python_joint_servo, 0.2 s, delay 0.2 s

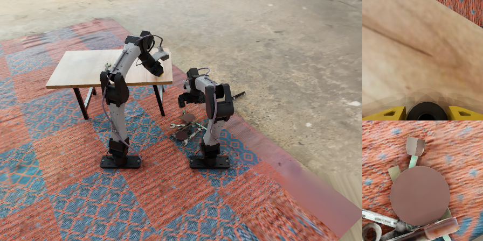R joints 15 79 58 -44 -1 -3, 309 -132 138, 41 14 -90, 32 -95 -1, 93. L joints -19 103 120 -80 17 30, 365 39 303, 31 -42 -85, -80 -60 0, 24. Camera -741 -84 990, 73 0 -68, 0 -100 0
right.servo_j([0.259, 1.374, 1.010, -0.769, -0.026, -0.057])
right.gripper.move(0.093)
left.servo_j([-0.334, 1.799, 2.086, -1.389, 0.300, 0.518])
left.gripper.move(0.024)

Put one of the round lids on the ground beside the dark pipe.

right.servo_j([0.235, 1.570, 0.816, -0.434, -0.100, -0.187])
right.gripper.move(0.094)
left.gripper.move(0.019)
